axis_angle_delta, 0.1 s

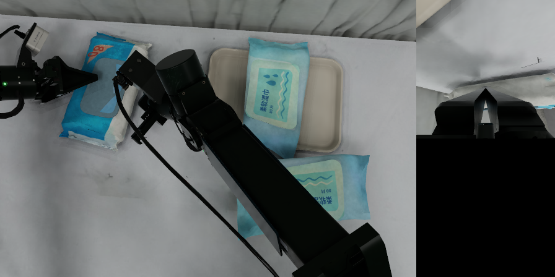R 497 173 31, 35 59 -73, -85 52 1, 0. L 504 292 42, 31 -79 -53, 9 58 -81, 84. Camera 268 41 712, 22 2 -97, 10 -100 0

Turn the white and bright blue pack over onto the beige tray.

right position: 0.0 2.3 -0.3; rotation: 0.70 -0.39 0.60 0.3
left position: 0.0 0.0 -0.6; rotation: 0.89 0.44 0.12 1.3
